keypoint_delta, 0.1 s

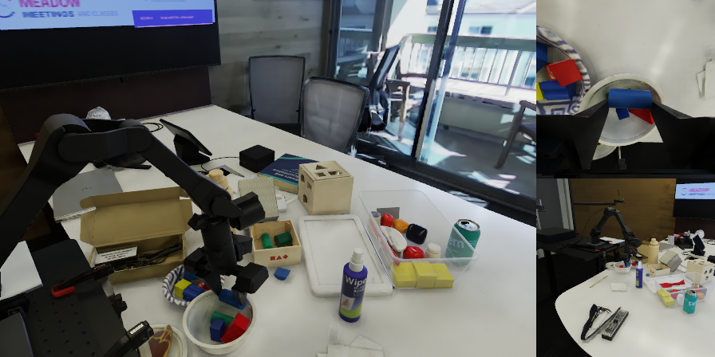R -88 554 516, 12 99 -9, 84 -15 -52, 55. Camera 638, 0 46 89, 100 1 0

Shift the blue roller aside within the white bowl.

R500484503506500498496501504
